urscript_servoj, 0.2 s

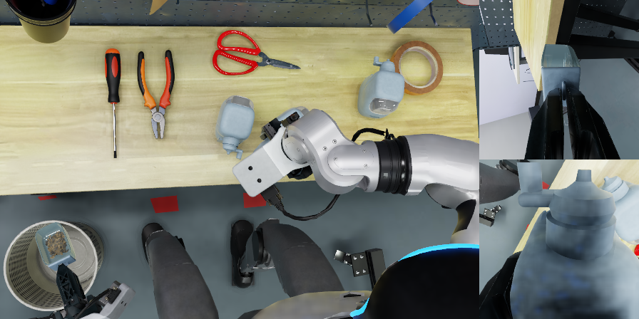R joints -86 -23 82 -5 -5 53 74, 231 8 153, -1 0 -100, 81 59 -1, 60. L joints 26 24 3 39 53 -16 49, 46 335 34, 82 40 -40, -34 -21 -92, 4. Camera 148 202 876, 10 -18 -98, 0 -98 18
servoj([-1.5091, -0.3993, 1.4262, -0.0922, -0.0942, 0.9275, 1.2962]) # right
rq_move(68) # right
servoj([0.4542, 0.4163, 0.0543, 0.6763, 0.9274, -0.2794, 0.8498]) # left
rq_move(244) # left

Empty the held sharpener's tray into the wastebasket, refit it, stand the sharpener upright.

rq_move(194) # right
servoj([0.4535, 0.4075, 0.0733, 0.7001, 0.9059, -0.2570, 0.8311]) # left
rq_move(255) # left
